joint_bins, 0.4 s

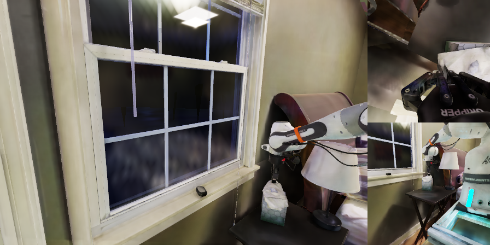R joints -62 56 34 -75 -31 122 -49, 581 -463 157, 0 0 -100, -42 91 0, 9. Camera 224 542 680, 74 -65 -20, -66 -75 1

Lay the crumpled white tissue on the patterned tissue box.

128 128 128 128 128 128 128 0
